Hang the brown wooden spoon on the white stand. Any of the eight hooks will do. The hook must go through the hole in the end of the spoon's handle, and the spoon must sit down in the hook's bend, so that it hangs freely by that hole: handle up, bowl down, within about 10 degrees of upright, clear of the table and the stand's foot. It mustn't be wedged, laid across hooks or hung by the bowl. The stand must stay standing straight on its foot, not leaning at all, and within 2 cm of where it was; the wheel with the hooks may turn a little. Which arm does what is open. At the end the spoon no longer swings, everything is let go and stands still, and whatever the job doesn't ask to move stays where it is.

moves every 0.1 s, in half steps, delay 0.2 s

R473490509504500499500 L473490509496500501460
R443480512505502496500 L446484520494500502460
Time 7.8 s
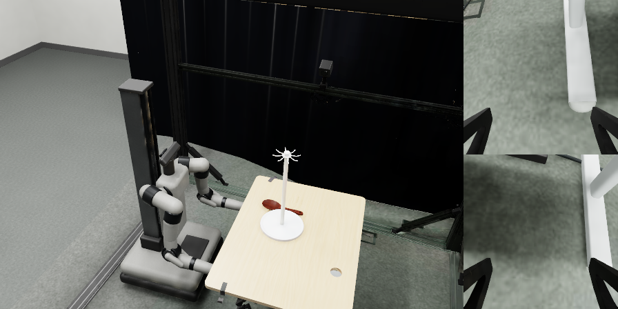C535 R531956565565567464472478407089e423900611 L576953700574566491469522407089e461900725

R423482515505502496500 L428486530494500502460
R438502504 L444504523497500505479
R444498508503500501500 L445506518497502505494
R439480512506500498500 L441486519494502502500
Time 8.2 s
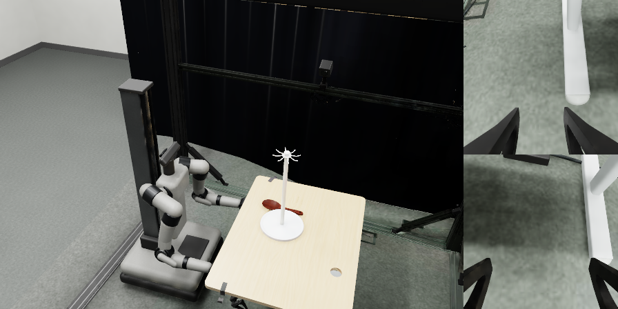C535 R523951569567566467471483406089e413902613 L568948703575565489470518406037e452902730

R426476512506502498500e428510530 L430482525492500502500
R444498510e452508526 L446502516496502506500e448506509
R446498516506500500500 L447500511495502504500
R442482517507500496500 L440486517494500502500
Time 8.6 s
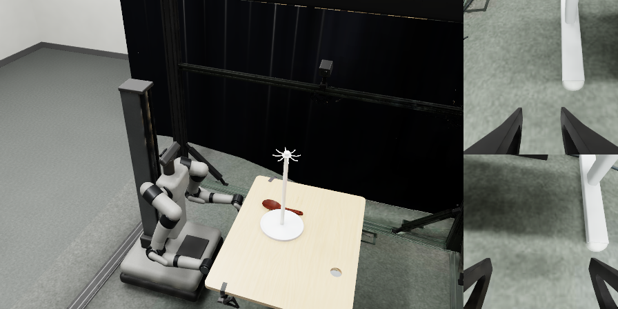C535 R512947572568566469470486406089e402904616 L557944707575565486470514406034e441904734

R430478519507500496500 L430484523492500502500
R446496516 L447502511496504506500
R448490515504498501500 L449496512496502506500
R444474516506498498500 L443478512492502502500
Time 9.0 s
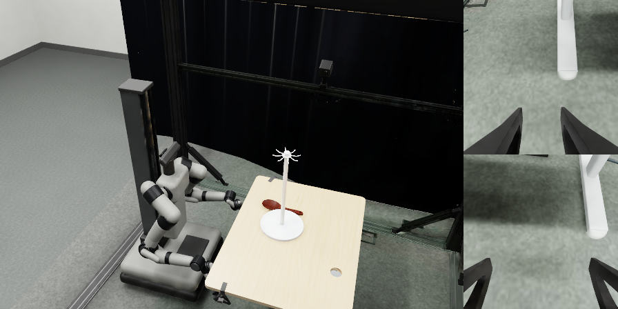C535 R501944575570565471469491405089e391904622 L547940711575564483471510405034e429904736

R434468517505500496500 L433474520492502502500e433484522
R453490517 L449496511496502506500e457486523
R449468519506498500500e418426398 L447472513497502503500
R437430521508498498500e395320288 L446440520494504500500
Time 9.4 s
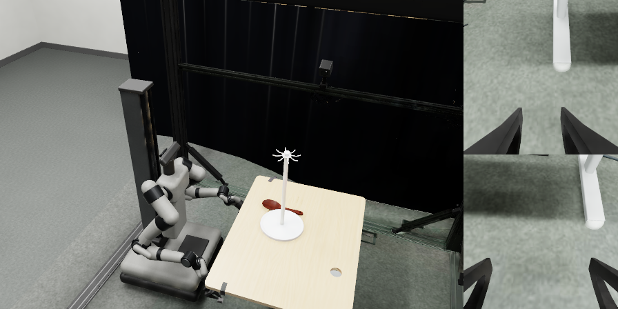C535 R491939578571564473468495405089e381900624 L537936714574564480470505405034e420900741

R446440509e424336333 L448446521501502502500e531336671
R454430521505492503500e451322371 L449434511496508506500e535314634
R474448517499496504500 L466452499502504506500
R486438509501494504500 L482444502500506506500
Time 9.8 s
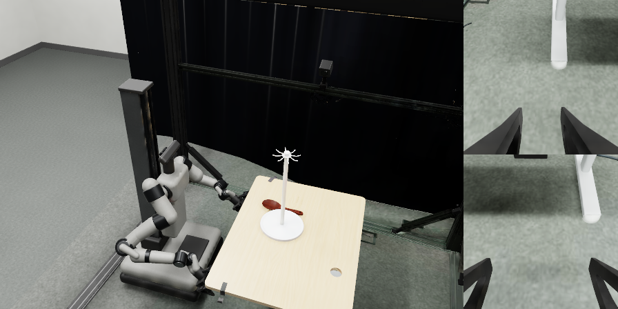C535 R482930579573564475467501406089e368882606 L529927717574563477471500404034e421882764

R485446513504500501500 L480454502497500505500
R498454501493500498500 L494460500505498496500
R496446508501500502500 L491452497499500503500
R497436497498502501500 L498440501502498499500
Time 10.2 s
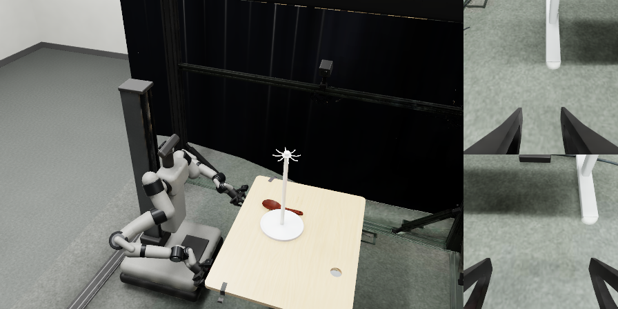C535 R479921581573564477469501405089e365865599 L525918718573564475468499405034e423864771

R508414487497496499500 L513416502501504497500
R494440506500500500500 L489448499499500503500
R499456503 L496462499505498496500
R501442504503498501500 L495450497499500503500
